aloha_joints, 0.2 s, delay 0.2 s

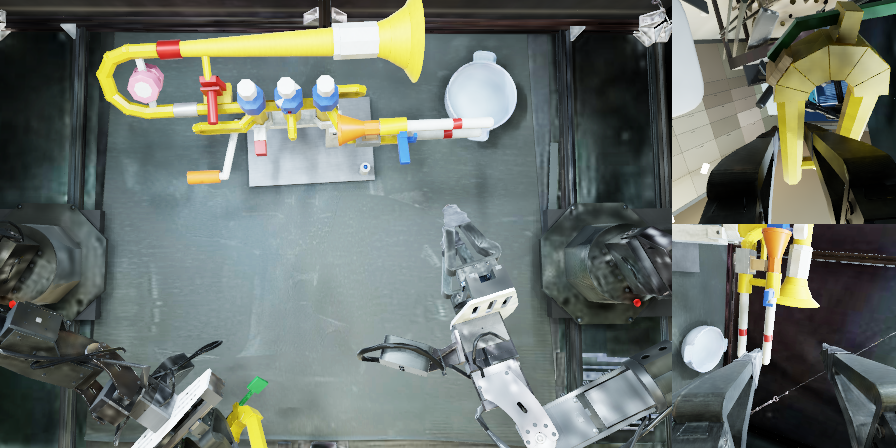R joints 28 -8 17 -66 98 10, 42 -139 333, 89 27 -37, 34 16 93, 45. L joints -30 -13 49 29 -21 165, -256 116 222, -63 -71 -32, 71 -69 15, 18. Camera 1 -5 857, 8 -2 -100, 0 -100 2
[-0.525, -0.221, 0.863, 0.513, -0.362, 2.880, 0.28, 0.493, -0.140, 0.291, -1.158, 1.704, 0.182, 0.72]

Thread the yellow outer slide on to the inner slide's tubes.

[-0.401, -0.137, 0.749, 0.758, -0.523, 2.875, 0.00, 0.639, -0.161, 0.341, -1.157, 1.646, 0.367, 0.71]
